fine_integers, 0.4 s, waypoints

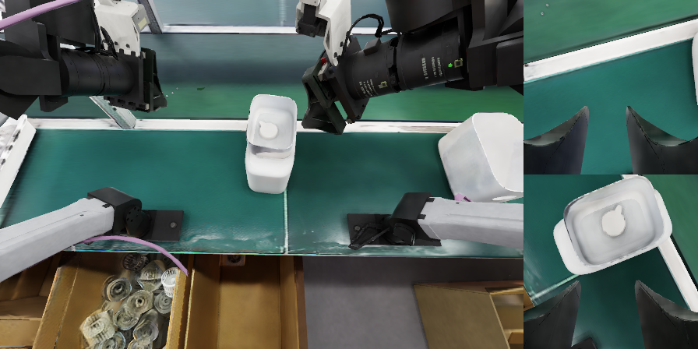R 158 -78 268, 34 65 -68, 89 -46 0, 52. L 227 232 215, 68 -18 -71, -25 -97 0, 36. Camera -87 2 567, 38 1 -92, 2 -100 -1
15776,-7752,26781,-21850,-13268,-9493,5223,22702,23193,21501,27999,-3634,11425,3557

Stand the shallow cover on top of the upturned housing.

14797,-8869,27463,-21490,-13120,-9729,5314,22683,23201,21474,28006,-3650,11419,3628
